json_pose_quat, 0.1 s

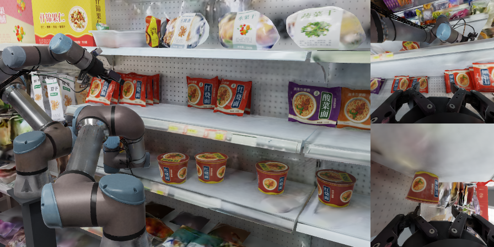R 493 551 118, 45 88 -19, -89 42 -17, 88. L 373 241 448, 83 2 -55, -2 100 0, 88. Camera -473 -996 632, 70 68 -24, 70 -72 0
{"right": {"position": [0.493, 0.551, 0.118], "rotation": [0.570, -0.459, 0.619, 0.284], "gripper": 0.088}, "left": {"position": [0.373, 0.241, 0.448], "rotation": [0.473, -0.008, 0.881, 0.005], "gripper": 0.088}}

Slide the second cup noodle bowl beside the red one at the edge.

{"right": {"position": [0.502, 0.573, 0.118], "rotation": [0.567, -0.465, 0.616, 0.288]}}
